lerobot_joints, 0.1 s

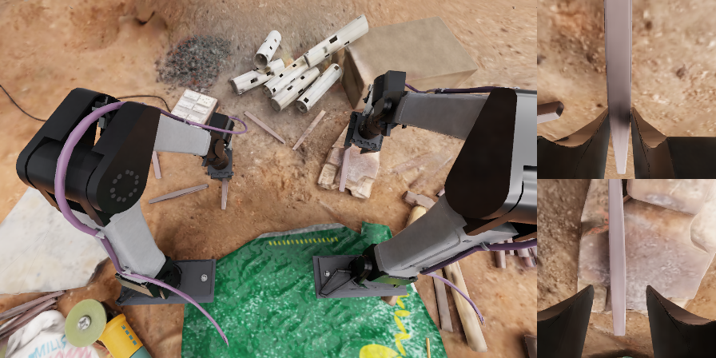R joints -8 109 64 -26 3 7, 366 -296 123, 33 -10 -94, -28 -96 1, 51. L joints -19 119 56 -17 -3 -18, 304 136 37, 19 0 -98, -1 -100 0, 19. Camera 51 -1 676, 36 -2 -93, -3 -100 1
{"right_j1.pos": -8.0, "right_j2.pos": 108.6, "right_j3.pos": 64.0, "right_j4.pos": -25.7, "right_j5.pos": 3.4, "right_j6.pos": 7.4, "right_grip.pos": 58, "left_j1.pos": -18.6, "left_j2.pos": 118.6, "left_j3.pos": 55.9, "left_j4.pos": -17.1, "left_j5.pos": -3.4, "left_j6.pos": -17.9, "left_grip.pos": 21}

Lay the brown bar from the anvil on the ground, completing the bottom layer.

{"right_j1.pos": -7.4, "right_j2.pos": 113.7, "right_j3.pos": 60.2, "right_j4.pos": -22.2, "right_j5.pos": 2.5, "right_j6.pos": 7.9, "right_grip.pos": 57, "left_j1.pos": -18.5, "left_j2.pos": 122.3, "left_j3.pos": 56.3, "left_j4.pos": -15.8, "left_j5.pos": -2.9, "left_j6.pos": -18.3, "left_grip.pos": 0}
